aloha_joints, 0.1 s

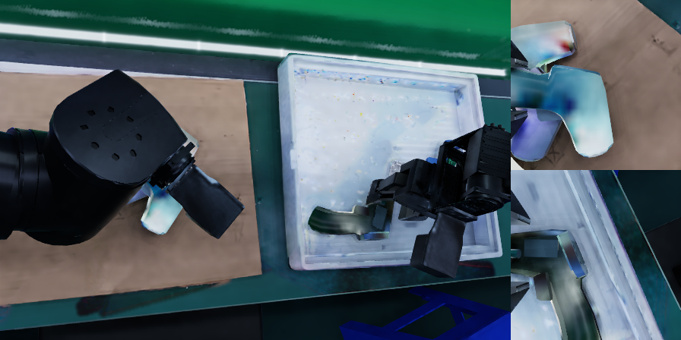R joints -25 -76 67 -131 38 -6 73, 225 -263 62, -7 -4 -100, 43 90 -6, 54. L joints 106 131 61 -135 -18 48 -53, 300 123 60, 13 -11 -99, -71 69 -17, 42. Camera 154 201 697, 18 -35 -92, -7 -94 34
[1.858, 2.279, 1.070, -2.349, -0.317, 0.840, -0.917, 0.39, -0.444, -1.334, 1.161, -2.290, 0.664, -0.110, 1.268, 0.51]

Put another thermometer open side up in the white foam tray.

[1.852, 2.273, 1.070, -2.365, -0.317, 0.848, -0.931, 0.00, -0.474, -1.363, 1.130, -2.333, 0.602, -0.106, 1.307, 0.51]
